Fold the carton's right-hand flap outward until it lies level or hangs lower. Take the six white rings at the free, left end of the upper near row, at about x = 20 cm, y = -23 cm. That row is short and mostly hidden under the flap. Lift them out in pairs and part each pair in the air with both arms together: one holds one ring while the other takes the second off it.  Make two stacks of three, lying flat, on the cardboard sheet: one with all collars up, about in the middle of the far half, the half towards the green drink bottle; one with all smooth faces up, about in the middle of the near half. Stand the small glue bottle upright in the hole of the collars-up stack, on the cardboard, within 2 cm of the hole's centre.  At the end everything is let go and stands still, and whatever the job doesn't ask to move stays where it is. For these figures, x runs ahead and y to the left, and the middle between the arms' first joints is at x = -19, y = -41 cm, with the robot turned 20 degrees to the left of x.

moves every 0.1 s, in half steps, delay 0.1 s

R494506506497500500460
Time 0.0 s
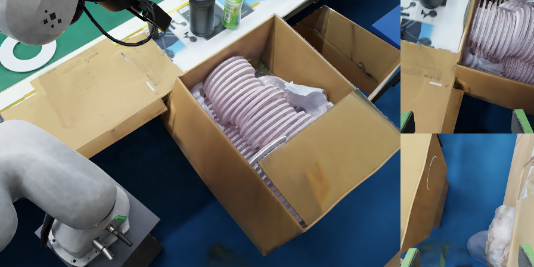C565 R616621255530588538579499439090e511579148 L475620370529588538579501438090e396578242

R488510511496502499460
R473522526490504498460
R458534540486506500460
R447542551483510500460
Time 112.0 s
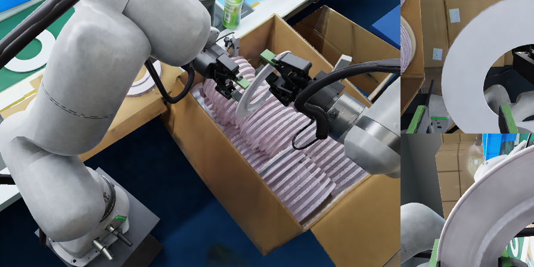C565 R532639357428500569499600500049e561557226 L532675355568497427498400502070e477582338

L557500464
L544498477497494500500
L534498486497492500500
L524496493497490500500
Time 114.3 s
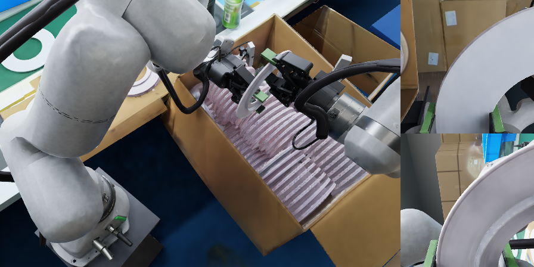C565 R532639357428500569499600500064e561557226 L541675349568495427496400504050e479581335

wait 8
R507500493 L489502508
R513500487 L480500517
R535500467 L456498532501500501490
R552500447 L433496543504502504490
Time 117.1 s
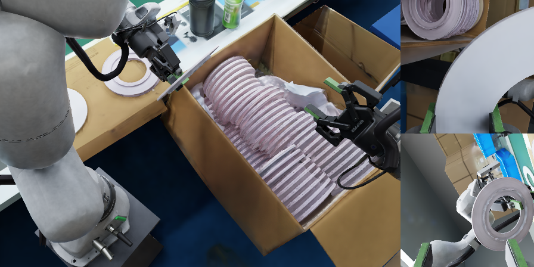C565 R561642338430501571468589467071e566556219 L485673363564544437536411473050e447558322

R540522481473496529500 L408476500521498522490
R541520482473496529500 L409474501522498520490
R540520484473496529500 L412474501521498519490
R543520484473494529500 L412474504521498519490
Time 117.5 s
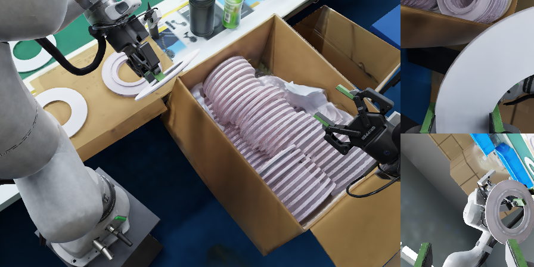C565 R567644335430501571457579457071e569556219 L470672364558559443547419465050e433554313

R544520485473494529500 L408476505521496519490
R543520487473494529500 L407478507521496516490
R545520487474496531500 L405488508521496516490e418502426
R544522485474496531500 L408500508521498516490e439504437
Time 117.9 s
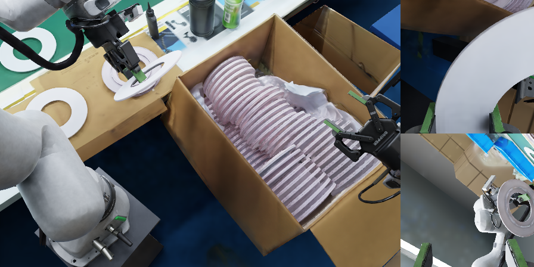C565 R573646332430501571447567447071e572557220 L456670365552569450555428458050e419552303

R543522484474496528500 L411510508519498517490
R543522484473494529500 L409518510518498519490
R544520485473494529500 L408522511515500519490
R544520485473494529500 L409522510515500519490
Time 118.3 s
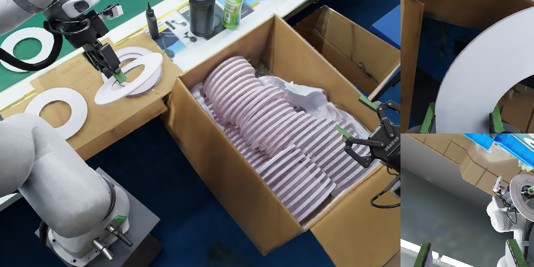C565 R579648330430501571440553440071e575558220 L443673367547577458562437454050e414553297

R544522485473494529500 L406524510515500519490
R544522482473494529500 L402524511517500517490
R543522484473496529500 L404524510517500517490
R543522484474496528500 L401524510517500517490
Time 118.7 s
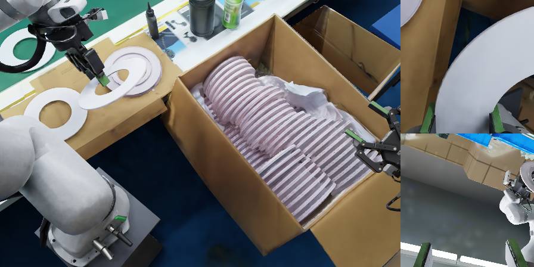C565 R584649327430501571435539435071e577559221 L432677368541584463568445451050e413553295

R543522484474494528500 L401524510518502516490
R540522484474494528500 L402524508518502516490
R533520488480494522500 L401524507518504516490
R524518491484494518500 L399524508518504516490
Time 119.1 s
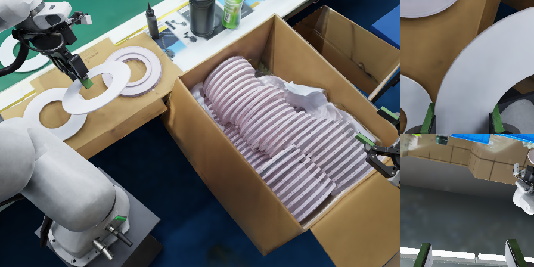C565 R590651325430501571431523432071e580561221 L418682370533590470574456449050e412553293

R517516492488494514500 L399524508517504514490
R511514495491494511500 L397524508515504516490
R507512496494494508500 L394528508517506517490
R507512496496494507500 L392530507515506519490
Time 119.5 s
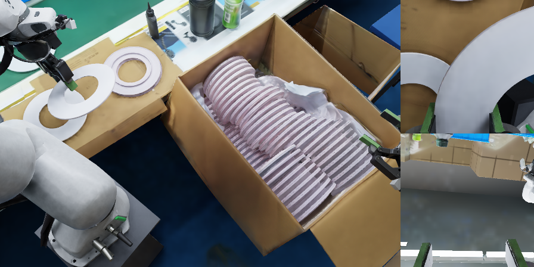C565 R592652325430500571430517431071e582562222 L405686372527594479578466447050e411553292

R504512496496494507500 L391532505514506520490
R506512494496494507500 L387534504511506523490
R506510497496496504500 L383536505509506524490
R506508500 L380536505508506526490
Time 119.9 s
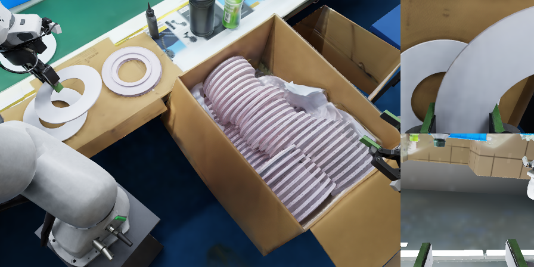C565 R592652324429500570431515430071e583562222 L393690374521597489581477446050e411553292

R503504500 L381538504507506524490
L391536502505506523490
L411530503502506520490
R497496500 L432532504502506520490
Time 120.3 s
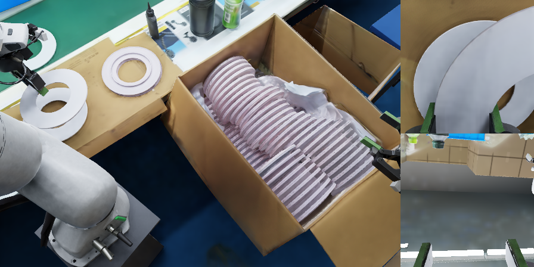C565 R593653324428500570431513429071e584563223 L379695375512599497583488446050e415553300

R497496500 L448532506501506518490
L457534505501506516490
L458530502500506517490
L459524501498508516490
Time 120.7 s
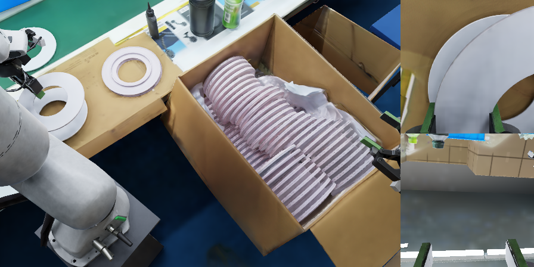C565 R593653324428500569431513429071e584563223 L376699376508600500584493446050e419553307

L465520504498508516490
L472518505500508511490
L473518504500508511490
L470520501500506511490
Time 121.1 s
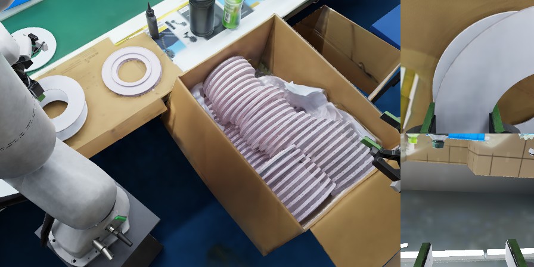C565 R593653324428500569431513429071e584563223 L374703376504600501584497446050e424554314

L472514500500506508490
L473508501498508507490
R496502499 L474502502498508507490
R497504497 L476500504498508507490
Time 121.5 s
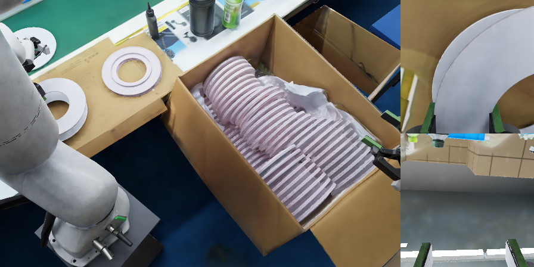C565 R593653324428500569431514429071e584563223 L374705375502600501584498446050e426555317

R499504499 L477498505499508504490
L477498505499508504490
L479498504499506504490
L480498505
